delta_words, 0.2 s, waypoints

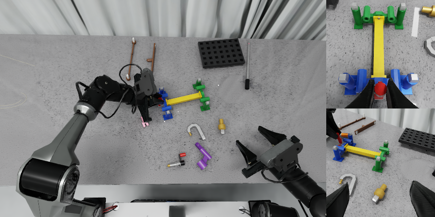R 249 580 143, -45 38 81, 85 -10 52, 68. L -12 666 300, 75 64 19, 24 0 -97, 14. Camera 740, 0 93 37, 100 0 0

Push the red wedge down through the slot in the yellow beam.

R right 0 tipaway 0 open 1 L down 3 tipaway 3 close 14
